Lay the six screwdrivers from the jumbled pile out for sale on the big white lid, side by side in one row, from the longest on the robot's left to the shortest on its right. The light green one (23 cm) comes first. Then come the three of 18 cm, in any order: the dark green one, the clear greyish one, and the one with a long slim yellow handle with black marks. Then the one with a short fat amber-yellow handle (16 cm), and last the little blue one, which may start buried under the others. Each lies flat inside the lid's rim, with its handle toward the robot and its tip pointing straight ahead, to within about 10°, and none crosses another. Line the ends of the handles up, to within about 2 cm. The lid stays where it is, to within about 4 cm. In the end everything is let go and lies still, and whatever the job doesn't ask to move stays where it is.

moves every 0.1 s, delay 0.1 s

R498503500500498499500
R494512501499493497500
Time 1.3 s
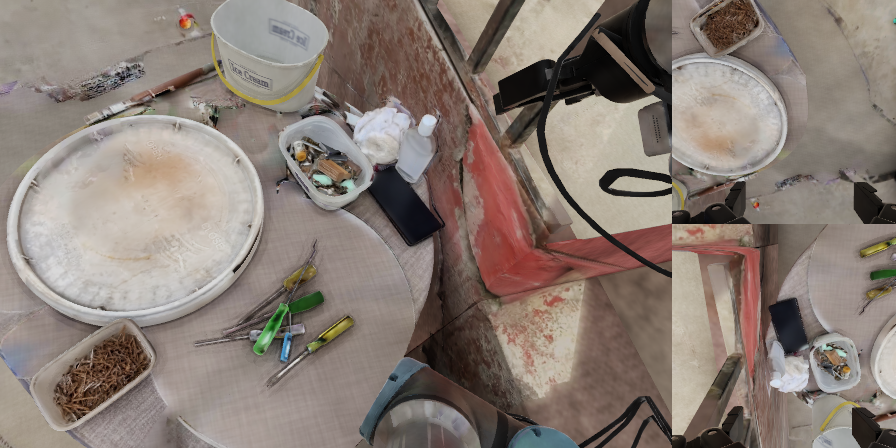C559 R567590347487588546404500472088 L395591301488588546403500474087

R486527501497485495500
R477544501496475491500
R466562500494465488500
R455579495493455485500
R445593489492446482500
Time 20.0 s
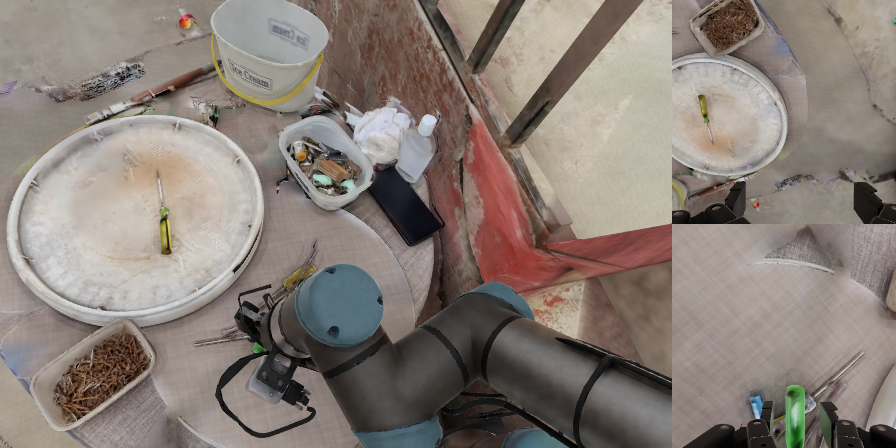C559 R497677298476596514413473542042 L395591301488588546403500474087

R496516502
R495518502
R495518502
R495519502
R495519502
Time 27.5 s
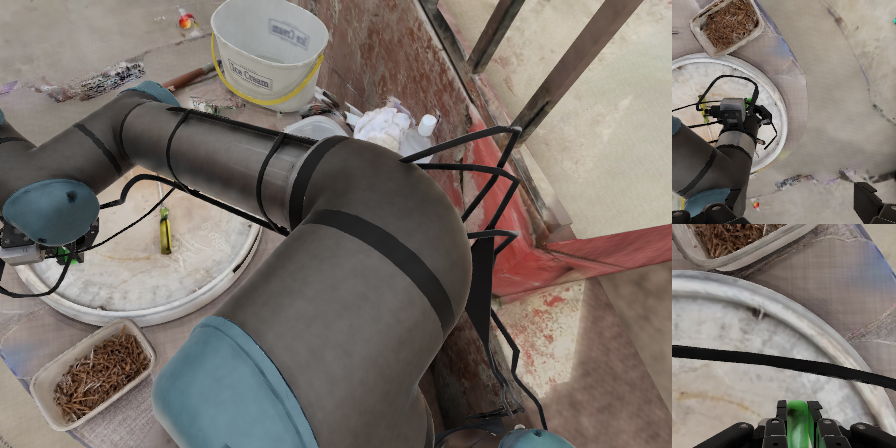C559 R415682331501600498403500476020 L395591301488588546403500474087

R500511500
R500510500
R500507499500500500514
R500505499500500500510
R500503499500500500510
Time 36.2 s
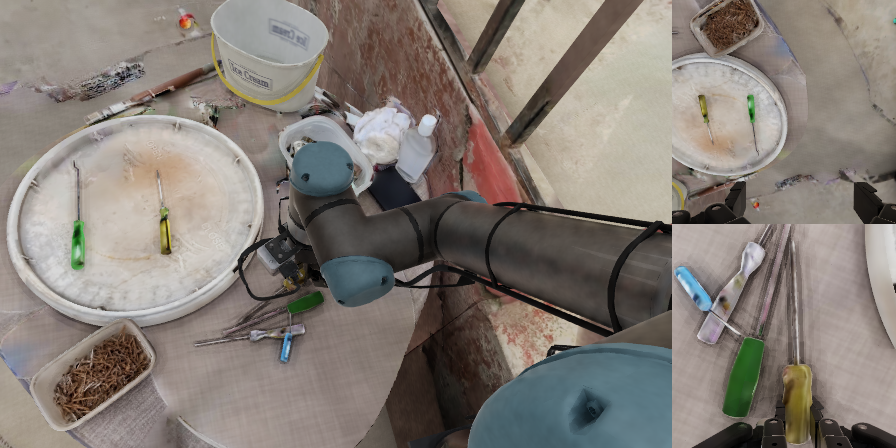C559 R511689332500600500436500577022 L395591301488588546403500474087

R499466500
R499454501500508500490
R499447501500516500490
R499457501500515500490
R499469501500512500490
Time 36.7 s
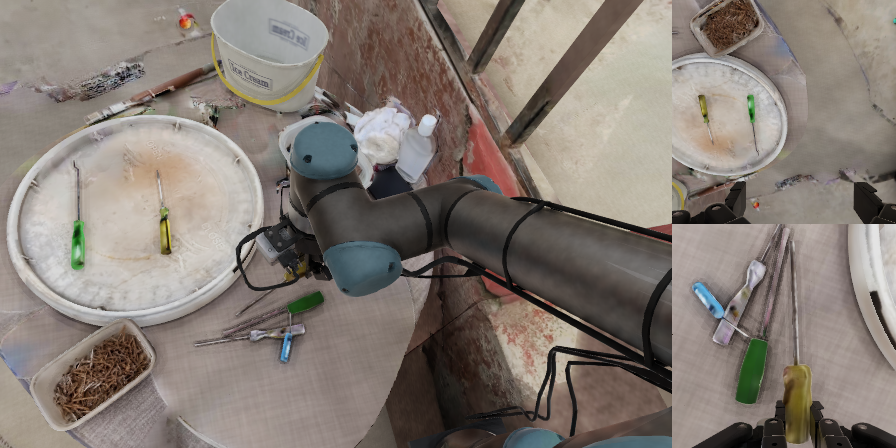C559 R511678332501600500442501581022 L395591301488588546403500474087

R499481500500507500490
R499490500500504500490
R499494500
R499497501
R500498501
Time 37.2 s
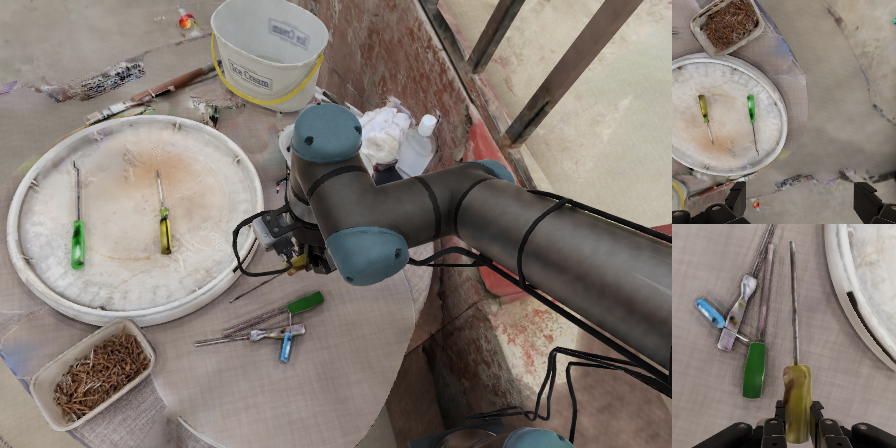C559 R511674332501600499447501585022 L395591301488588546403500474087

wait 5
R500500500
R498500501500502500490
R496500502500505500490
R493500503500508500490
R490499505500512500490
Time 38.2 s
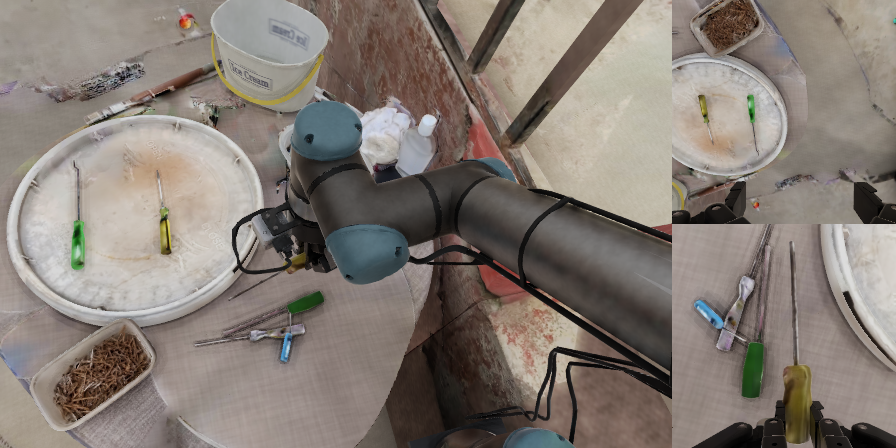C559 R511673333501600500449501586022 L395591301488588546403500474087

R487499506500515500490
R485499508500519500490
R482499509500522500490
R480499510500525500490
R477499510500528500490
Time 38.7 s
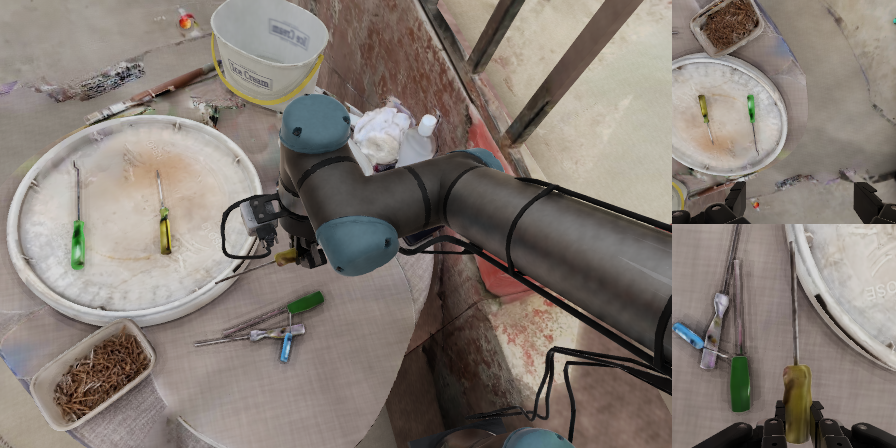C559 R506673335500600500466500594022 L395591301488588546403500474087

R475499511500530500490
R472499511500532500490
R470499511500534500490
R469500511500536500490
R467500511500537500490
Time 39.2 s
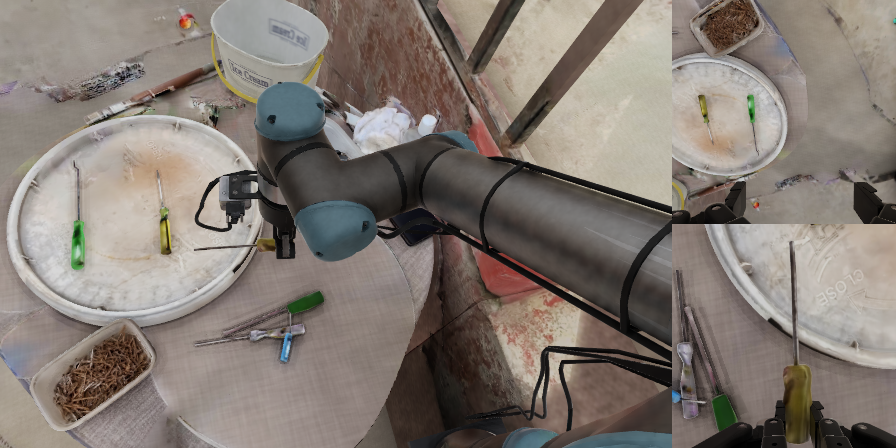C559 R498673339500600500498500600022 L395591301488588546403500474087

R466501511500538500490
R465501511500539500490
R464502510500540500490
R463502509500540500490
R463503508500540500490
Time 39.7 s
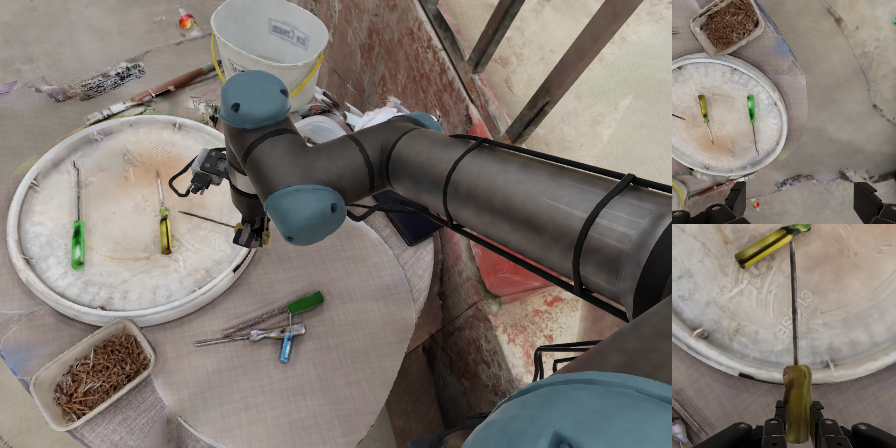C559 R488673342500600500537500593022 L395591301488588546403500474087

R463504508500539500490
R463504507500539500490
R463505506500538500490
R464505505499537500490
R465505504499535500490
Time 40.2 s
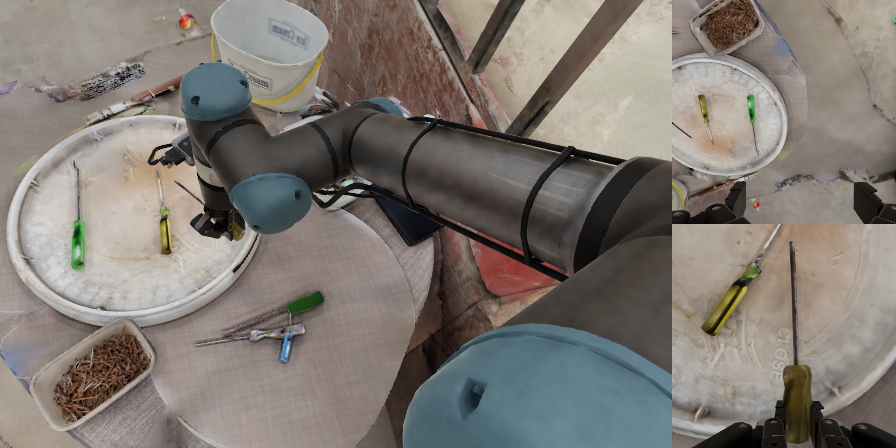C559 R477674344500600500571500570022 L395591301488588546403500474087

R467505503499533500490
R468505502500531500490
R471505501500529500490
R473505501500527500490
R476505500500524500490
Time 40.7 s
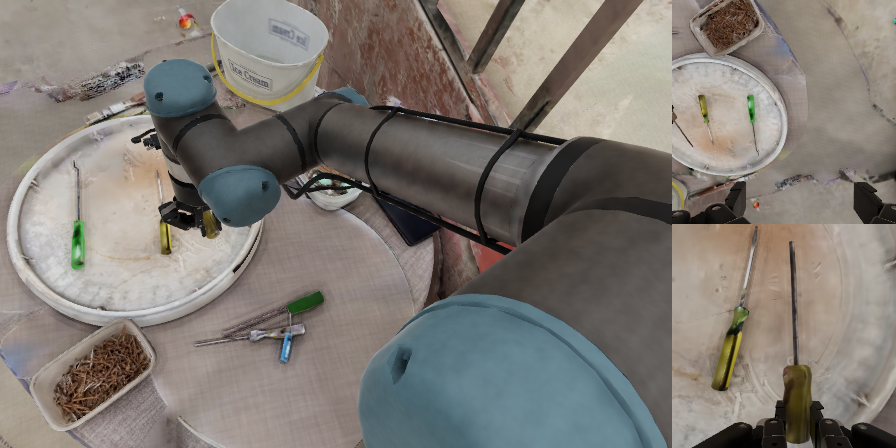C559 R468675345500600500590500543022 L395591301488588546403500474087

R479505500500521500490
R482504499500518500490
R486504499500514500490
R490503499500510500490
R493502499500506500490
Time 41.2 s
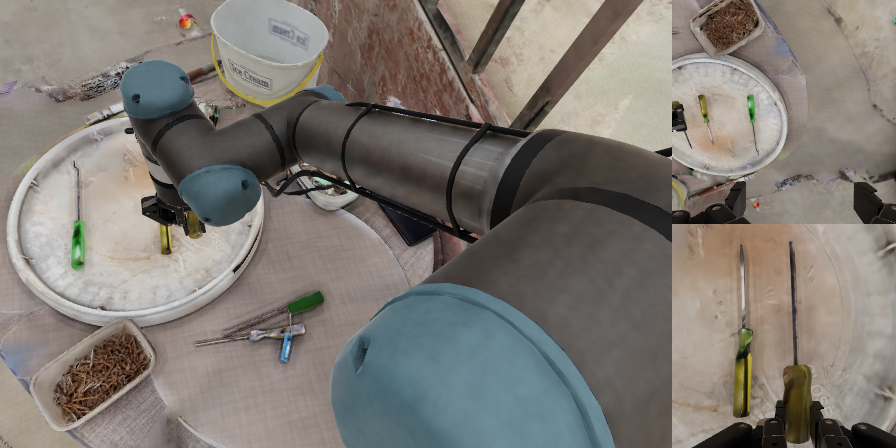C559 R462676345500600500597500525022 L395591301488588546403500474087

R496501500500504500490
R497501500
hold
hold
hold
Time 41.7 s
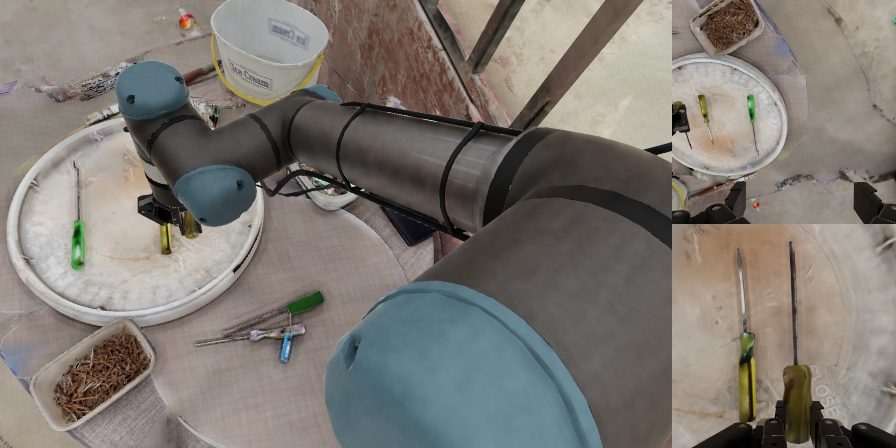C559 R461676345500600500598500522022 L395591301488588546403500474087

hold
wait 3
R501506499499499499490
R501512499
R501514499
R501518499
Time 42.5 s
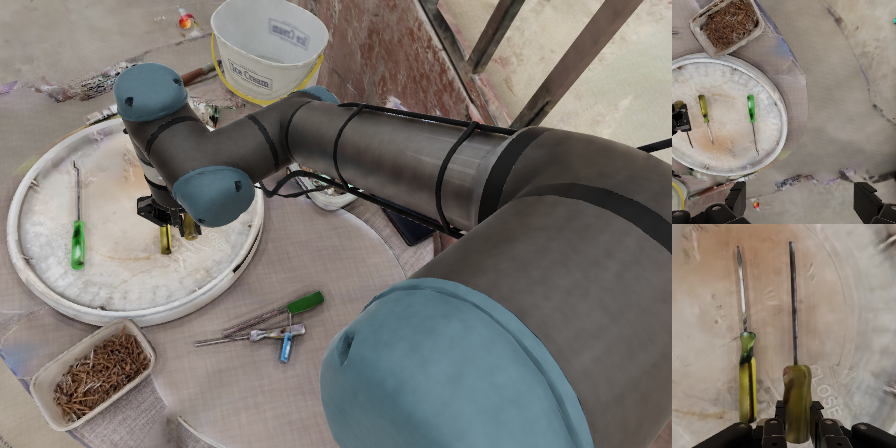C559 R461678345500600500598500522022 L395591301488588546403500474087

R501521499
R501517499
R501515499
R501514499
R501512499
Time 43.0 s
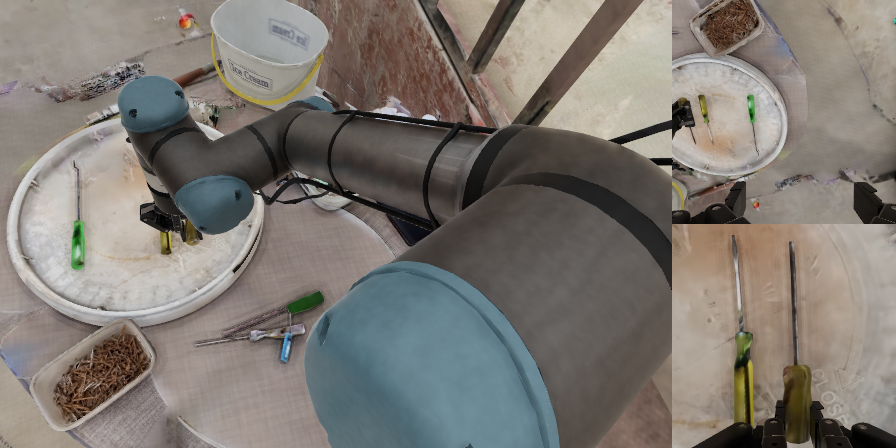C559 R461683345500600500598500522022 L395591301488588546403500474087

R501510499
R501507499500500500514
R501505499500500500510
R501503499500500500510
R501502499500500500510
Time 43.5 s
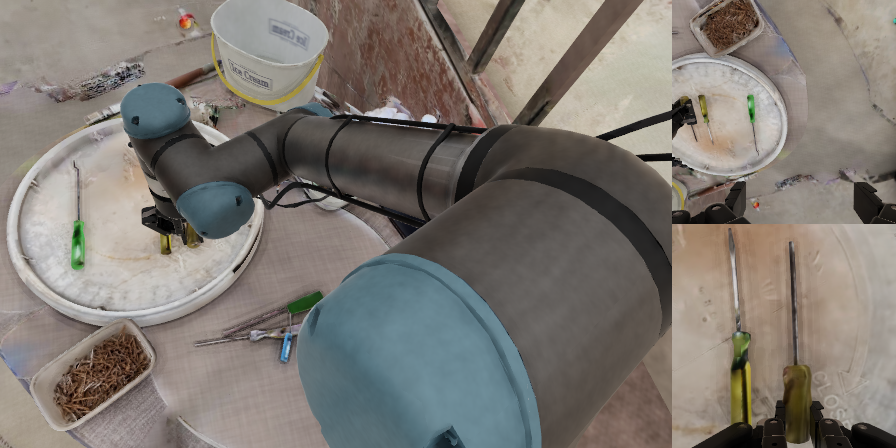C559 R461685345500600500598500522025 L395591301488588546403500474087

R501502499500500500506
R501501499
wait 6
R500491501
R500482500
R500471500
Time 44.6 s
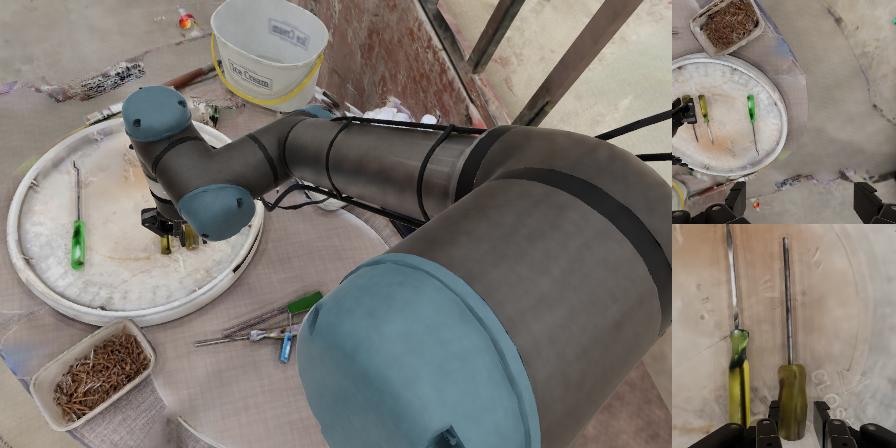C559 R461685345501600499598500522031 L395591301488588546403500474087

R500462501
R500453501500500500510
R500447501500500500510
R500457501500500500510
R500469501500500500510
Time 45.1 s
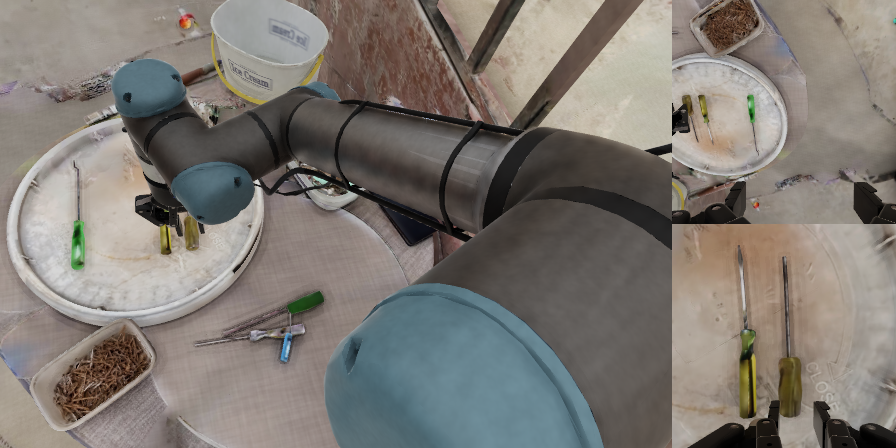C559 R461673345501600499598500522040 L395591301488588546403500474087

R500481501
R499490501
R499494501
R499496501
R499497501
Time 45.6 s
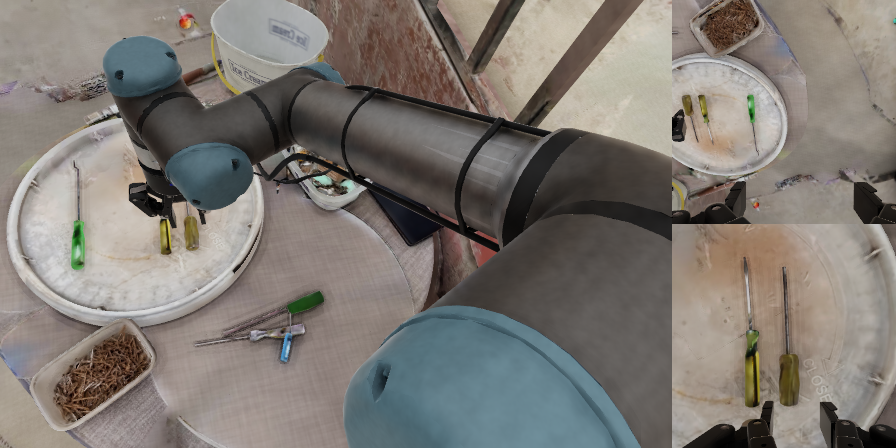C559 R461668345501600499598500522042 L395591301488588546403500474087

hold
hold
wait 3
R503501496
R509502486502503499500
R518502472504506499500
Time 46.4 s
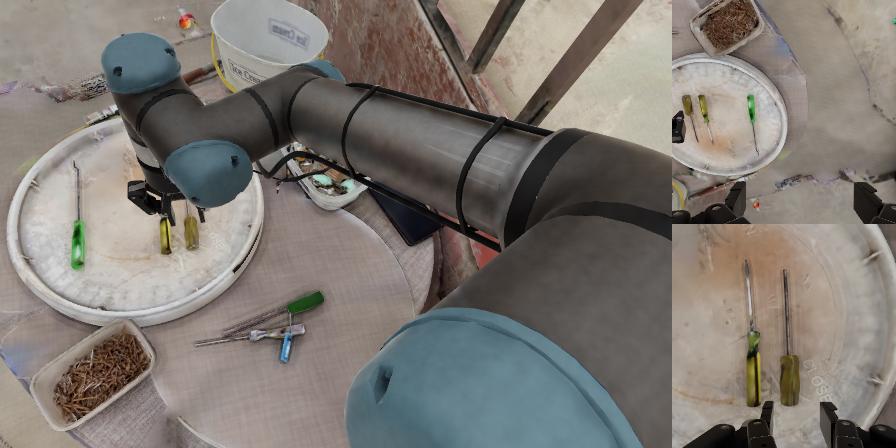C559 R461668345500600500598500522042 L395591301488588546403500474087

R530504454507509498500
R542506437509512498500
R555509424511515498500
R565513414513517499500
R574518409514518500500
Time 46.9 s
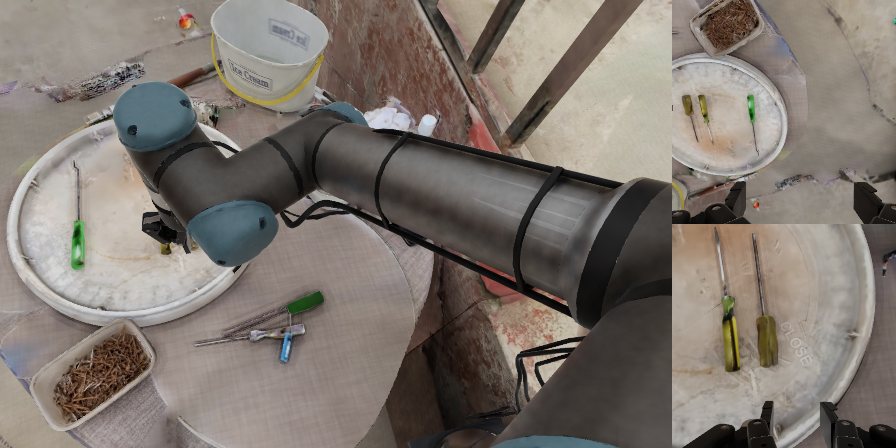C559 R473669328503600508599496510042 L395591301488588546403500474087

R578522409515519501500
R579525413514518502500
R575525422513517502500
R565523435511514503500
R550519452508511502500
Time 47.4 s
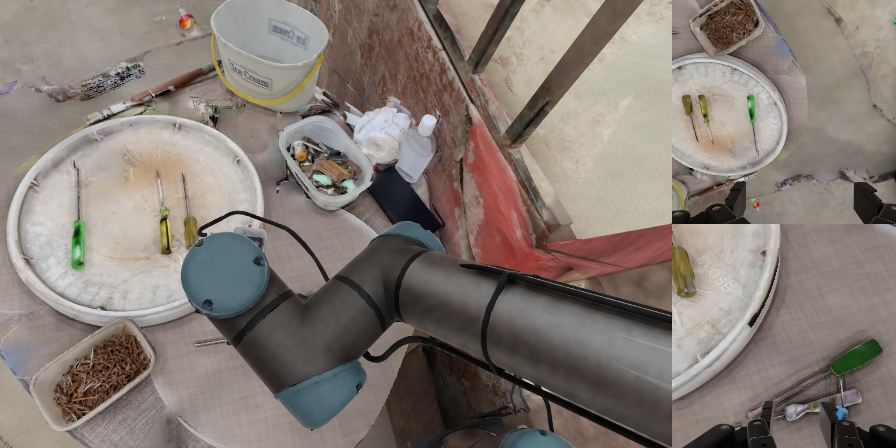C559 R495675303504597522600498491042 L395591301488588546403500474087

R533513469505507502500
R520509482503504501500
R511505491
R505503495
R503502497
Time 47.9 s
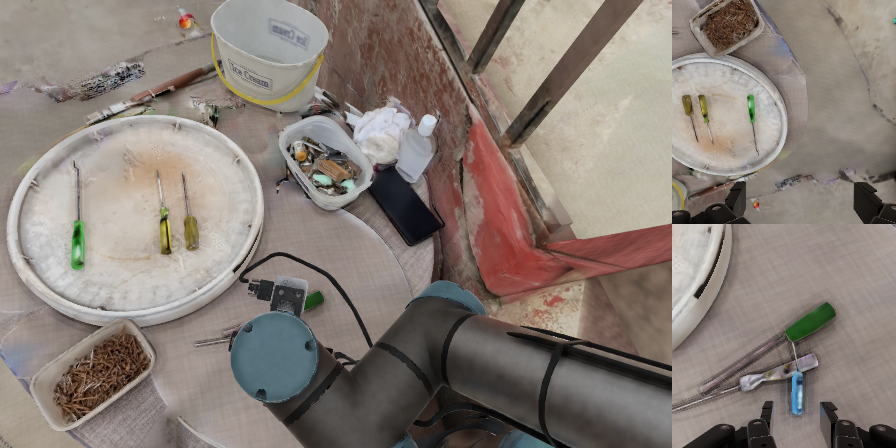C559 R503678296504596526599500485042 L395591301488588546403500474087

R502502498
R501501499
hold
hold
hold
R500506502500500500488
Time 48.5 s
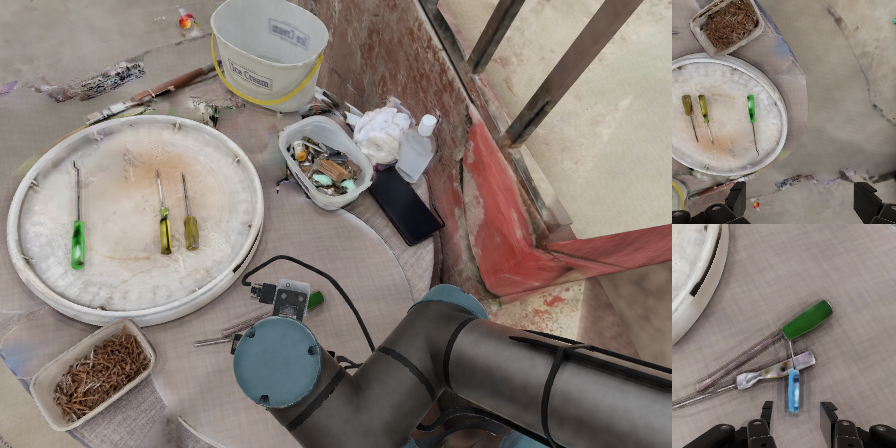C559 R504678295504596526599500485042 L395591301488588546403500474087

R500511504500500499488
R500512504500500499488
R500516505
R501518506
R501519506
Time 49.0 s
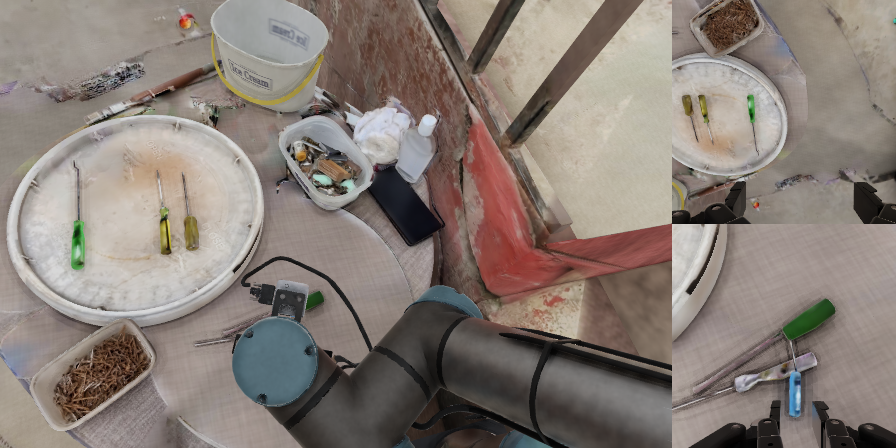C559 R504682296505596526599499485029 L395591301488588546403500474087

R501519506
R501519505
R501516505
R501514504
R501511503
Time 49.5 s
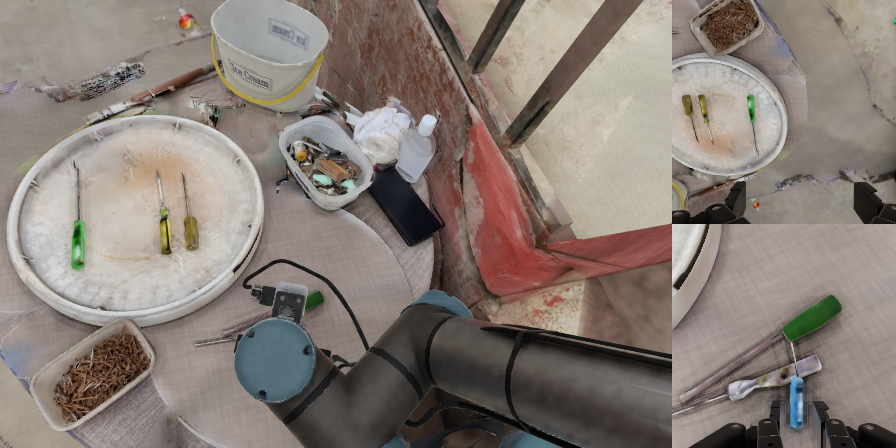C559 R504687298505596526599499485029 L395591301488588546403500474087

R500508502
R500506501500500500470
R500504501500500500470
R500502501500500500470
hold
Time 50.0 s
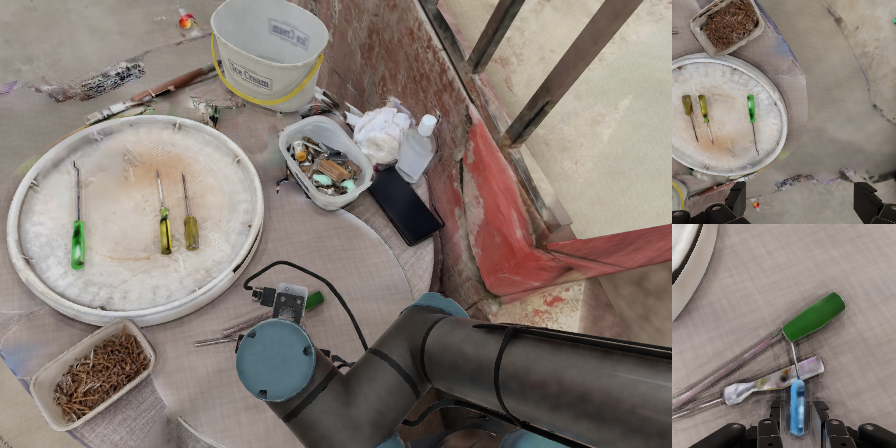C559 R504689298505596527599499485017 L395591301488588546403500474087

R500501501500500500483
R500501500500500500489
R500500500500500500489
R500500500500500500489
R501500499
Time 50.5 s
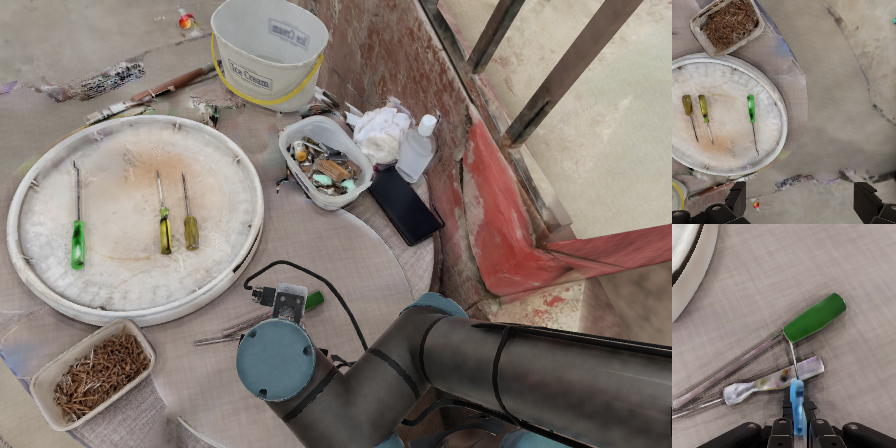C559 R504689298505596527599499485011 L395591301488588546403500474087

R501500499
R500500499
R500500499
R500495499
R500490499
R500478500
R499466501
R499455501
R499447501
R500456500
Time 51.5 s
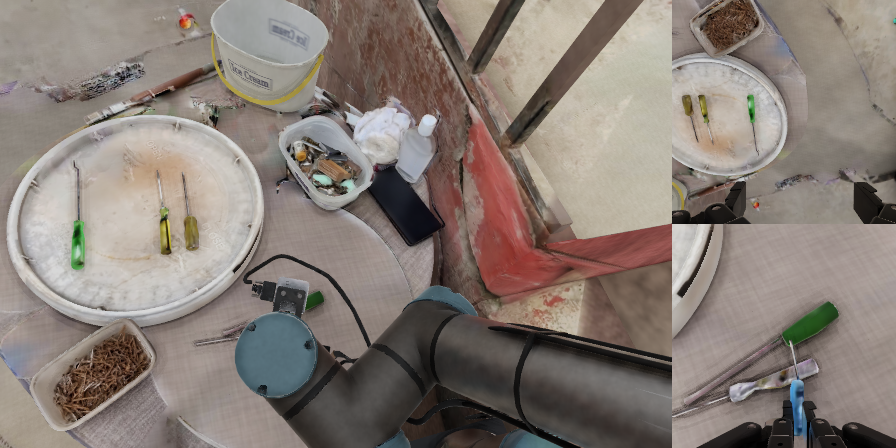C559 R504681298505596526599499485011 L395591301488588546403500474087

R500468500
R500481500
R500489500
R499494500
R499497501
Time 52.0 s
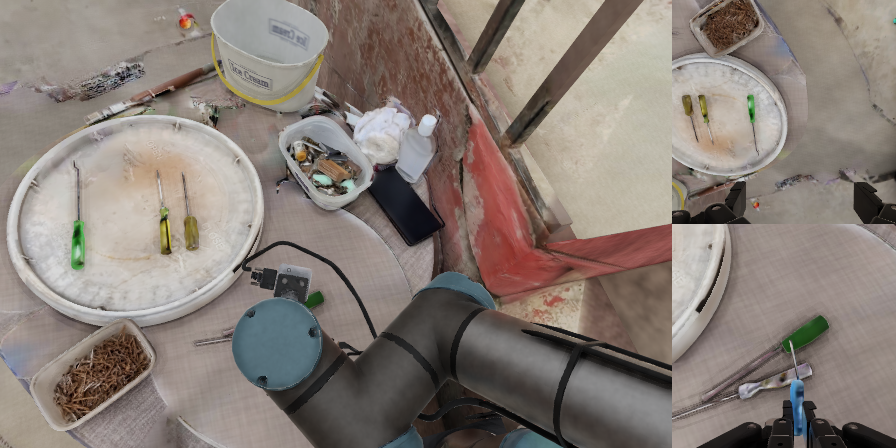C559 R504673298505596527599499485011 L395591301488588546403500474087

hold
hold
hold
hold
hold
hold
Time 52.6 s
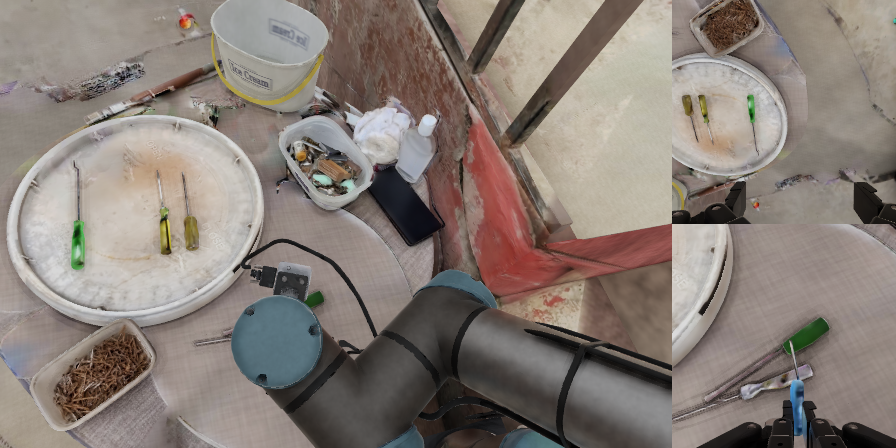C559 R504673299505596527599499485011 L395591301488588546403500474087

hold
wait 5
R496498504499499500490
R484496517496496499490
R467493537492491498490
R450492561488487498490
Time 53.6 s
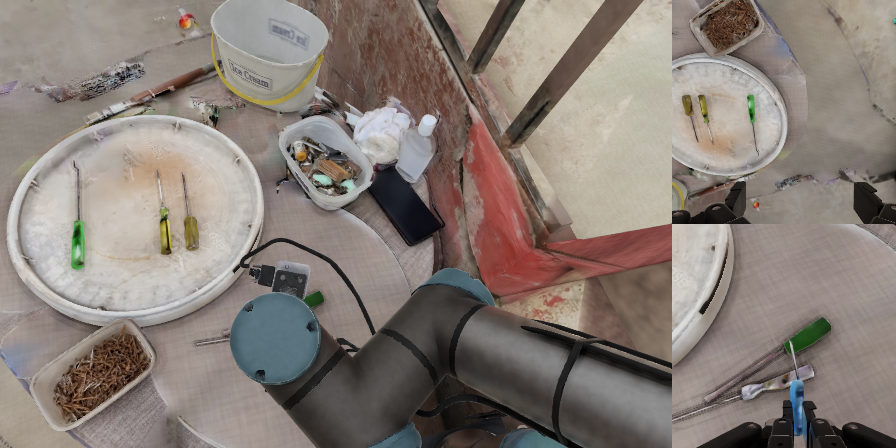C559 R502673300505597525599499487011 L395591301488588546403500474087

R436494584484482498490
R429500601481480499490
R444502583485484499490
R447509589485483501490
R453514588486484502490
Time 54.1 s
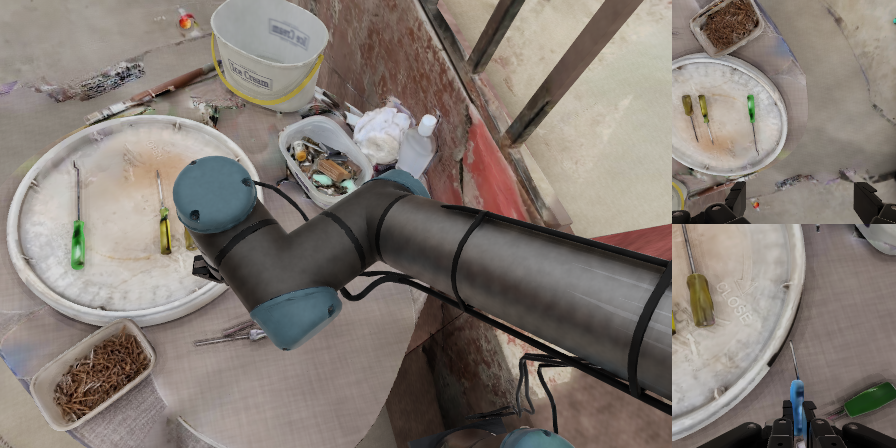C559 R484672324504599509600496505011 L395591301488588546403500474087

R458517585487485503490
R467516571489487503490
R478513550492491502490
R487508530495495501490
R493504516498497501490
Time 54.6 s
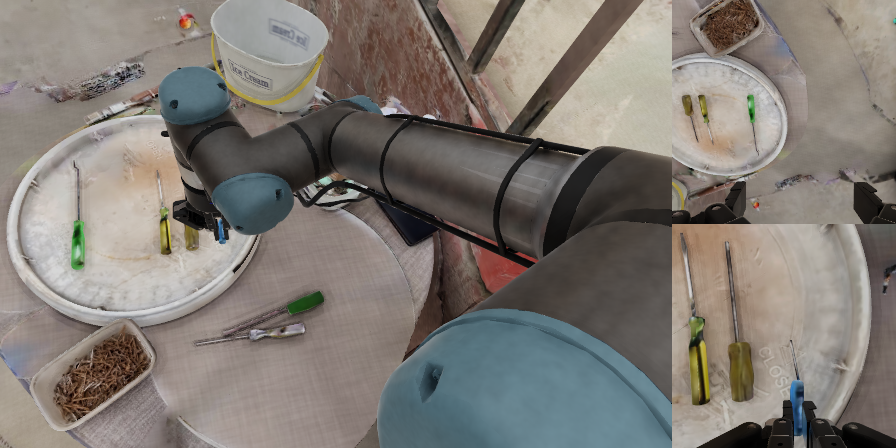C559 R473676345501600498598499519011 L395591301488588546403500474087

R496502508
R498501504
R499500503
R499500502
hold
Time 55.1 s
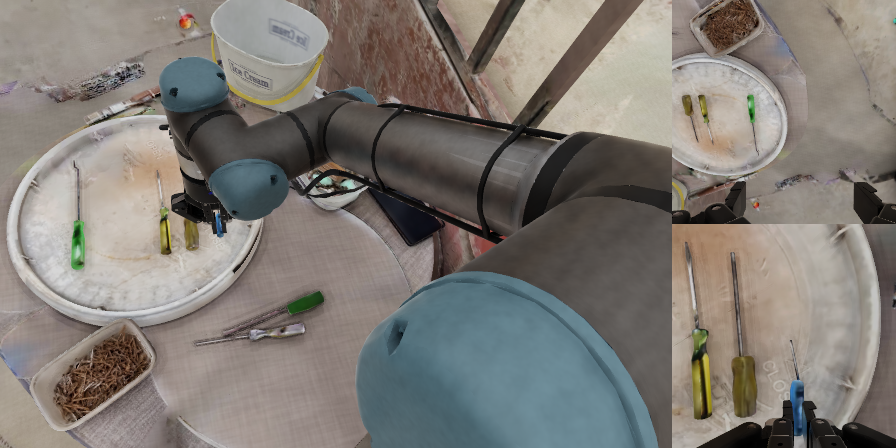C559 R473677347501600497598500520011 L395591301488588546403500474087

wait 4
R500506499499501499490
R500512499
R500514499
R500518500
R500520500
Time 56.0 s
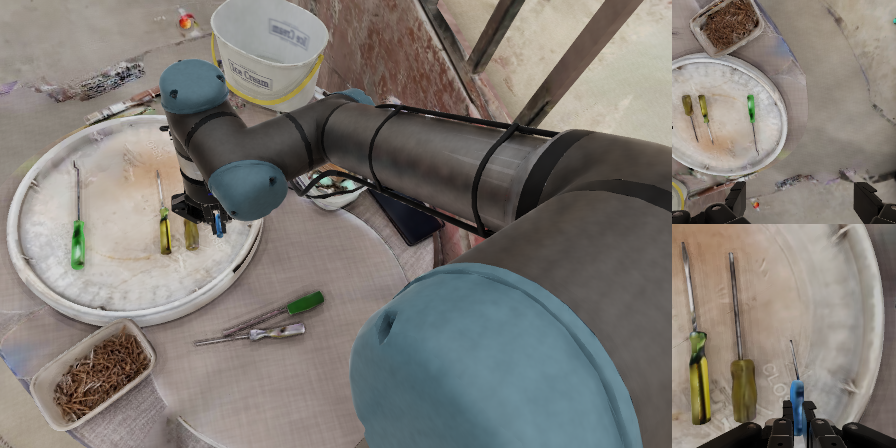C559 R472679347501600497598500519011 L395591301488588546403500474087

R501517499
R501515499
R501514499
R501512499
R501511499
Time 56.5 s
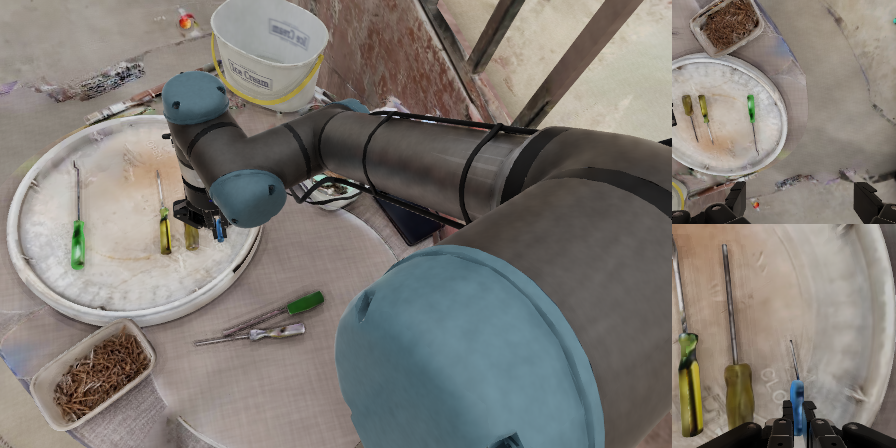C559 R472683347501600497598500519011 L395591301488588546403500474087

R501508499500500499514
R501505499500500499510
R501503499499500499510
R500502499499500500510
R500502499
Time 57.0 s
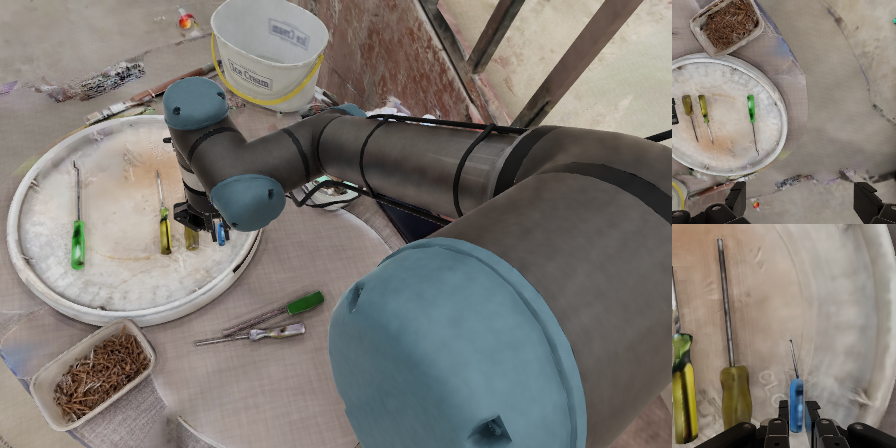C559 R473685347501600497598499519021 L395591301488588546403500474087

hold
hold
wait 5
R500490500
R500481500
R500471500
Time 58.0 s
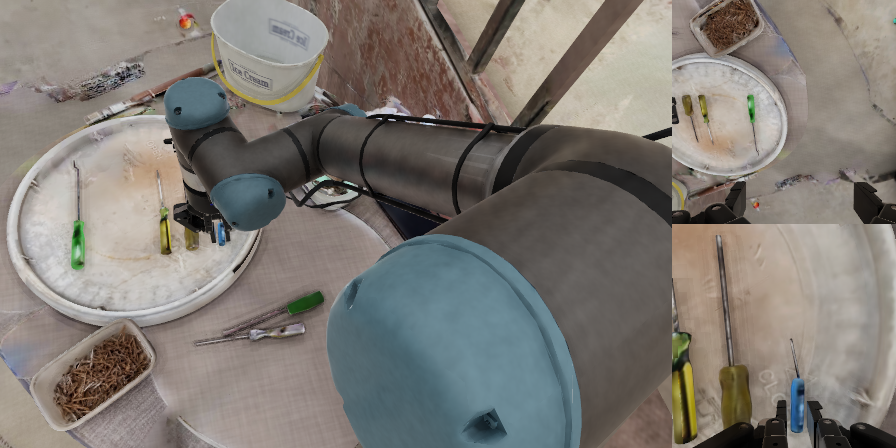C559 R472685347501600496598500519020 L395591301488588546403500474087

R500462500
R500454500501500500522
R500447500501500500522
R500457500501500500522
R500469500501500500522
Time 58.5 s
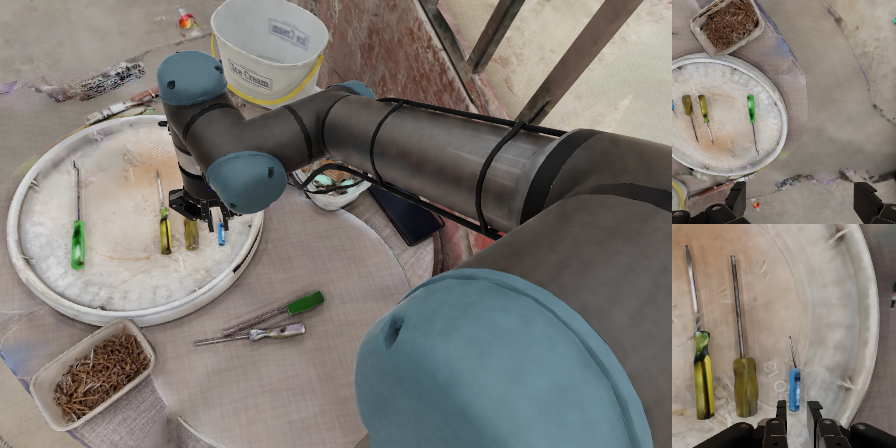C559 R472673347501600496598500519033 L395591301488588546403500474087

R500481499500500500508
R500490499
R500495499
R500497500
R500498500
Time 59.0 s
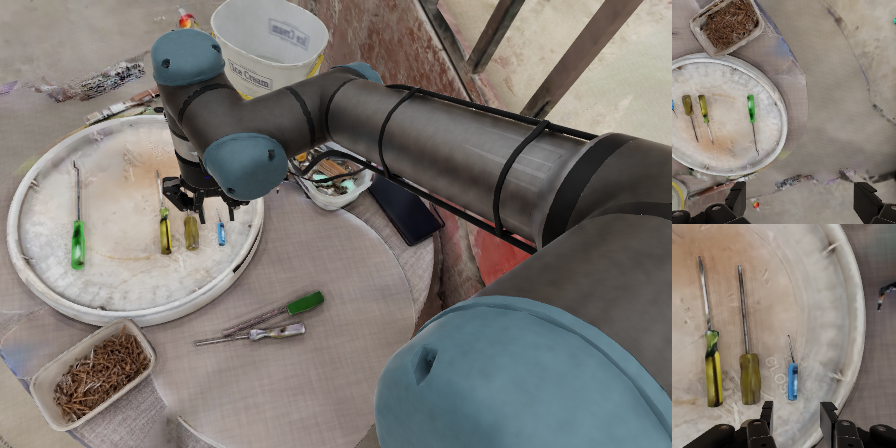C559 R473668347501600496598499519042 L395591301488588546403500474087

hold
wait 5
R502501499500497500500
R505501498500494500500
R508502496500490500500
R512502494500486500500
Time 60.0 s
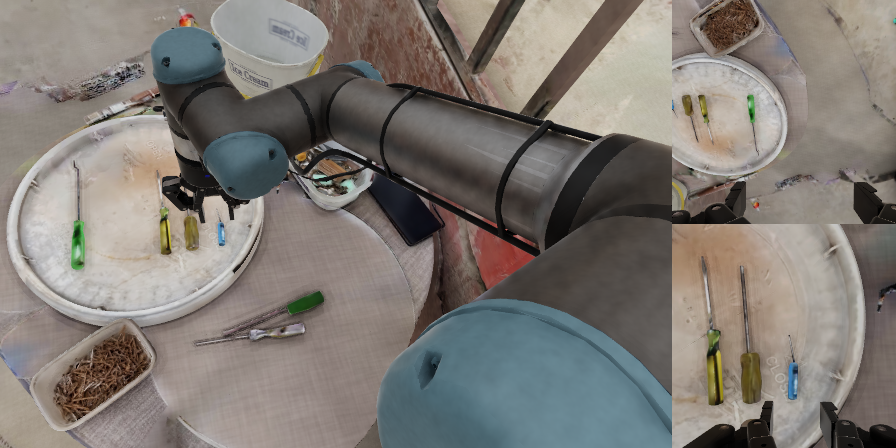C559 R473668347501600496598500522042 L395591301488588546403500474087

R516502492501482500500
R519503490501477500500
R522503488501474500500
R525504486501470500500
R527504485500467500500
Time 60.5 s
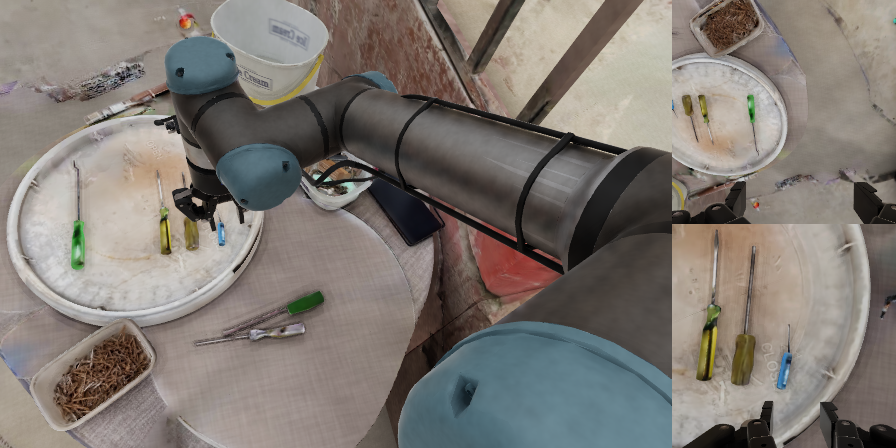C559 R478668344501600497590500543042 L395591301488588546403500474087

R529505483500465500500
R531506482500462500500
R532507480500461500500
R533507479500459500500
R533508478500458500500
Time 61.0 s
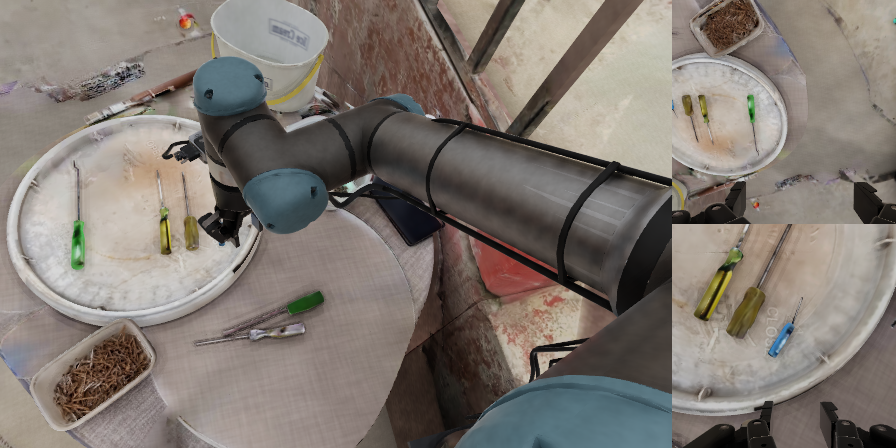C559 R487670339502600498568500574042 L395591301488588546403500474087

R534509477500457500500
R533509476500457500500
R533510476500457500500
R532510475500458500500
R532510475500458500500
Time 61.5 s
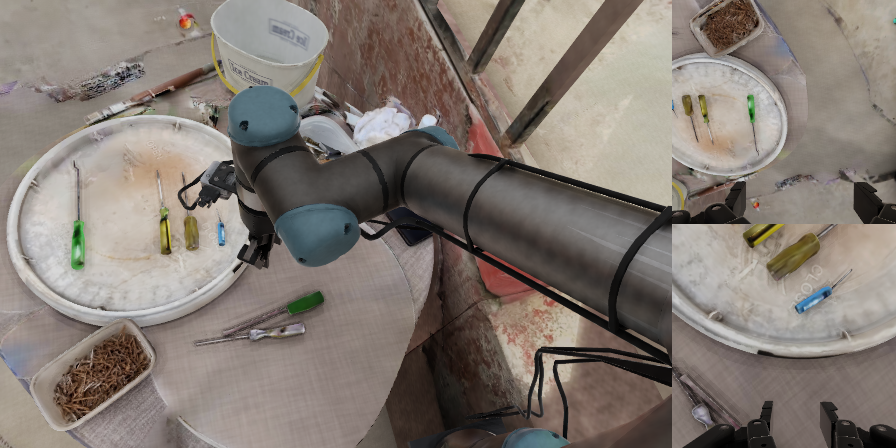C559 R497672332502600499529500596042 L395591301488588546403500474087

R530511476500460499500
R529511476500461499500
R527511477500463499500
R525510478500465499500
R523510479500468499500
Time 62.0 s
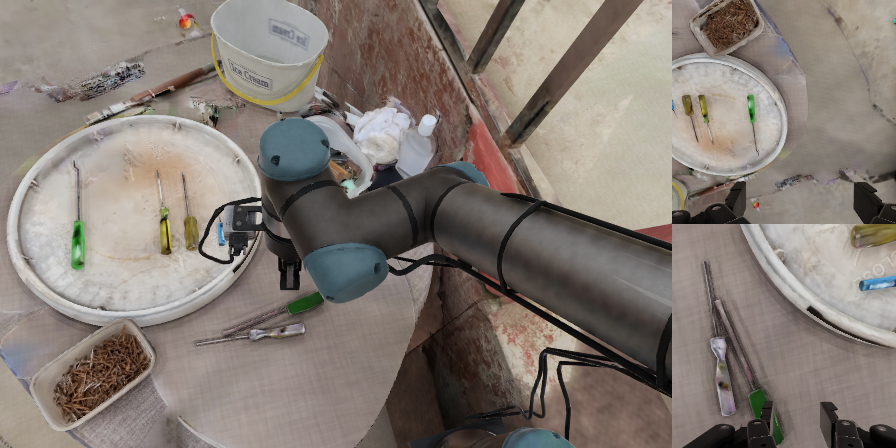C559 R505675326503600500488500599042 L395591301488588546403500474087

R521509481500471499500
R518508483500475499500
R515507486500479499500
R512506489500484500500
R509504492500488500500
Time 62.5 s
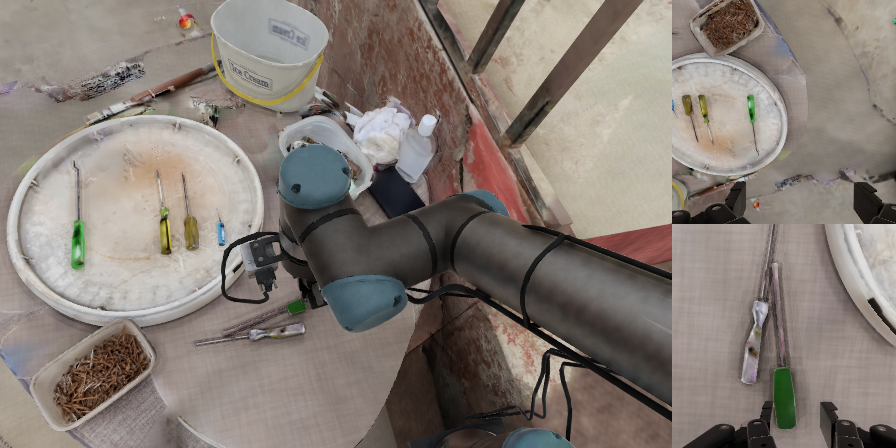C559 R511677321503600501462500592042 L395591301488588546403500474087

R506503494500493500500
R504502496500496500500
R502502498
R501501499
hold
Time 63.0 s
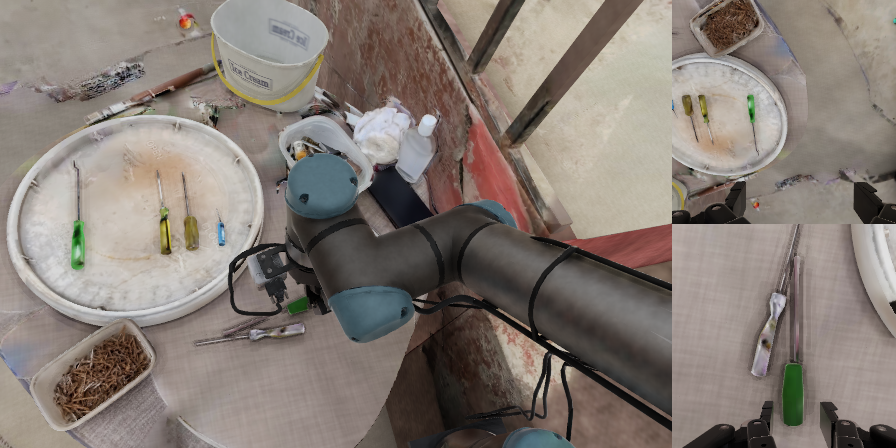C559 R512678320503600502456500590042 L395591301488588546403500474087

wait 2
R501506499
R501512499
R502514499
R501518499
R501520500
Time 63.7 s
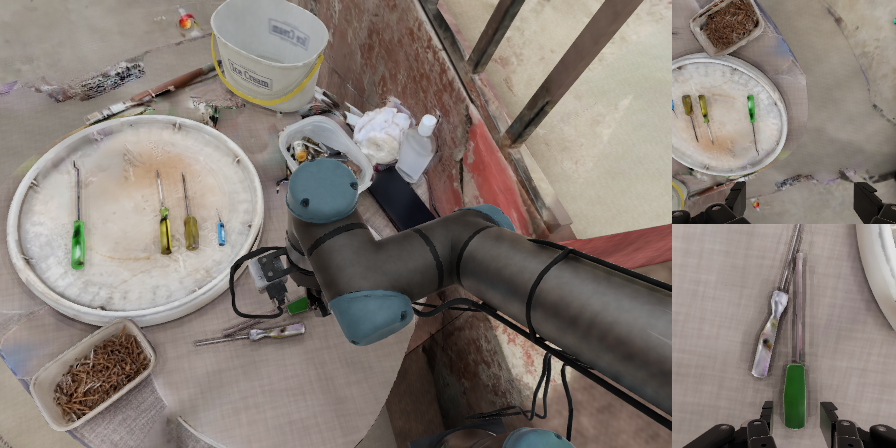C559 R512681319503600502456500590042 L395591301488588546403500474087

R501520500
R501520500
R501520500
R501517500
R500515500
